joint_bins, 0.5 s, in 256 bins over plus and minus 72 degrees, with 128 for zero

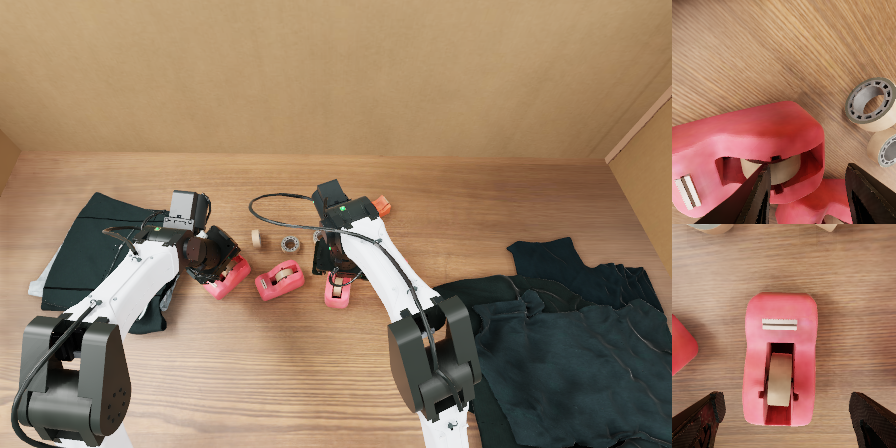R joints 24 127 107 -66 0 29, 413 -74 80, 7 3 -100, -10 -99 -3, 72. L joints -7 115 82 -36 12 -55, 447 166 67, 32 -24 -92, 66 -63 40, 43. Camera 68 -48 889, 49 -1 -87, 0 -100 2

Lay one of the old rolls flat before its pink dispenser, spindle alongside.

128 128 128 128 128 128 201 128 128 128 128 128 128 120
